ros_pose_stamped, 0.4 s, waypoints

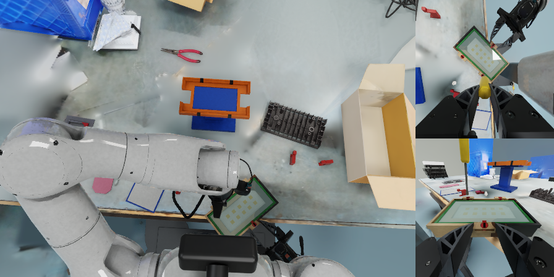R 113 -149 43, 70 62 -34, 66 -75 0, 42. L 191 -17 212, -12 -10 -99, -99 6 11, 22. Camera 99 18 1038, 31 2 -95, 5 -100 0
right_pose: {position: {x: 0.1128, y: -0.1487, z: 0.0426}, orientation: {x: -0.765, y: -0.292, z: -0.537, w: 0.202}}
right_gripper: {position: 0.0419}
left_pose: {position: {x: 0.1907, y: -0.0167, z: 0.2116}, orientation: {x: 0.684, y: -0.725, z: -0.002, w: 0.078}}
left_gripper: {position: 0.0219}

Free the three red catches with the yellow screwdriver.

right_pose: {position: {x: 0.1122, y: -0.1479, z: 0.0425}, orientation: {x: -0.765, y: -0.293, z: -0.536, w: 0.205}}
right_gripper: {position: 0.0000}
left_pose: {position: {x: 0.1979, y: -0.0944, z: 0.2240}, orientation: {x: 0.560, y: -0.812, z: 0.089, w: 0.141}}
left_gripper: {position: 0.0000}
